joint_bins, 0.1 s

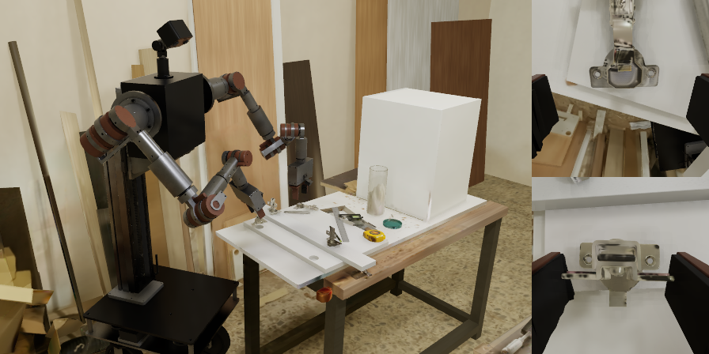R joints -50 90 29 -97 27 85 27, 301 49 91, 23 42 -88, 82 -56 -6, 52. L joints -110 -69 133 -117 -33 113 -55, 399 314 81, 0 0 -100, -21 -98 0, 71. Camera 941 -1617 887, -32 88 -34, 94 34 0

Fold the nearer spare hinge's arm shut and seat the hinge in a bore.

128 128 127 128 127 128 127 166 128 128 128 128 128 128 128 255
